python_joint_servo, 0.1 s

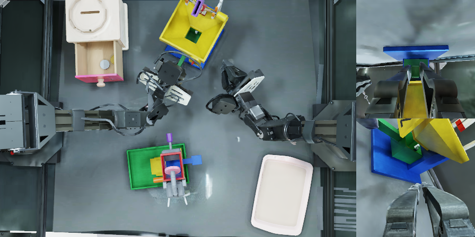R joints -3 21 51 -117 67 111, 199 -111 73, 84 48 -25, 47 -43 77, 0. L joints 6 26 26 93 47 -132, 198 20 52, 77 -39 -51, 47 88 3, 11. Camera 6 -4 876, 5 3 -100, 1 -100 -3
right.servo_j([-0.057, 0.367, 0.888, -2.046, 1.169, 1.945])
right.gripper.move(0.000)
left.servo_j([0.097, 0.451, 0.457, 1.631, 0.815, -2.310])
left.gripper.move(0.011)

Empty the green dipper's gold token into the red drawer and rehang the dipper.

left.servo_j([0.099, 0.453, 0.459, 1.636, 0.814, -2.315])
left.gripper.move(0.029)
